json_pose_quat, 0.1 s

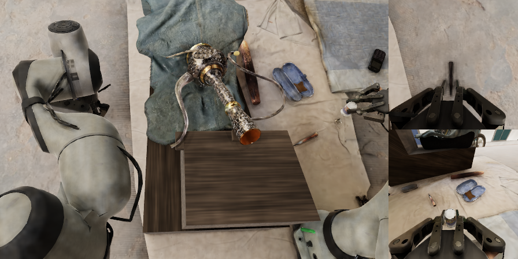R 398 -623 91, 13 76 -64, 98 -18 -1, 32. L 378 245 19, -24 6 -97, 23 97 0, 30. Camera -1 -2 885, 37 -10 -92, -4 -100 9
{"right": {"position": [0.398, -0.623, 0.091], "rotation": [0.274, -0.695, -0.581, -0.323], "gripper": 0.032}, "left": {"position": [0.378, 0.245, 0.019], "rotation": [0.123, -0.115, -0.986, -0.017], "gripper": 0.030}}

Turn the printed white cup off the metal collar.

{"right": {"position": [0.418, -0.620, 0.083], "rotation": [0.201, -0.731, -0.613, -0.224], "gripper": 0.031}, "left": {"rotation": [0.123, -0.114, -0.986, -0.017]}}
